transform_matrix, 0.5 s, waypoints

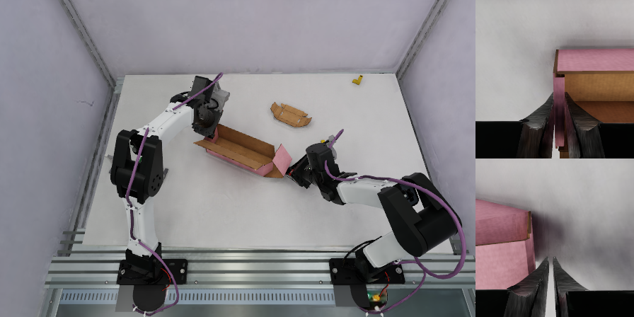R 308 -105 33, 67 35 -66, -34 -64 -69, 4. L 440 148 60, 40 -21 -89, -46 -89 0, 8. Camera -167 21 946, 50 4 -87, 0 -100 -4
right matrix: 0.662 -0.341 0.668 0.308 -0.685 -0.637 0.354 -0.105 0.305 -0.691 -0.655 0.033; gripper: 0.004
left matrix: 0.793 -0.457 0.402 0.440 -0.406 -0.889 -0.210 0.148 0.454 0.003 -0.891 0.060; gripper: 0.008

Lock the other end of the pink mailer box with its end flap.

right matrix: 0.659 -0.335 0.674 0.310 -0.687 -0.632 0.359 -0.100 0.305 -0.699 -0.646 0.041; gripper: 0.005
left matrix: 0.797 -0.465 0.386 0.434 -0.418 -0.885 -0.204 0.145 0.436 0.002 -0.900 0.058; gripper: 0.000
